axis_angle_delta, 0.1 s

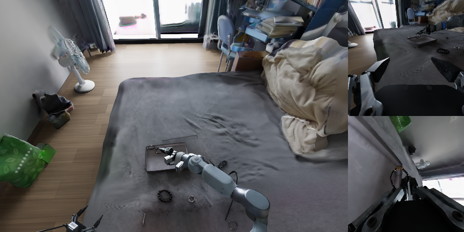R 698 142 101, 51 80 -32, 37 13 92, 5. L 301 442 154, 88 -39 -26, -39 -92 2, 101. Camera 151 24 1113, 64 2 -76, 3 -100 0

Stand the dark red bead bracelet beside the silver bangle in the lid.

right position: 3.8 -0.5 -2.8; rotation: 0.15 -0.98 -0.12 4.3; gripper: 0.0
